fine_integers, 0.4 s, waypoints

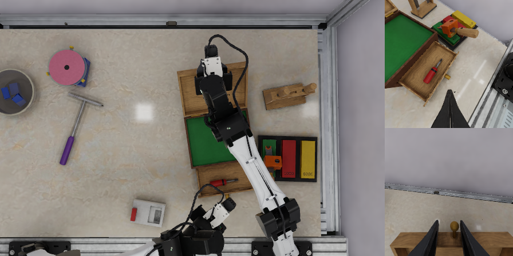R 590 -149 206, 83 12 -54, 15 -99 0, 38. L 160 -188 116, 39 -57 -72, -75 -66 11, 0. Camera 355 -94 1230, 5 -1 -100, 0 -100 1
59034,-14949,20574,-26939,-1996,-14666,3772,16043,-18796,11575,23918,-10211,8802,0

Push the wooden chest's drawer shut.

59268,-15564,20193,-27037,-1976,-14441,3758,15809,-18434,3742,26349,-8124,9957,19
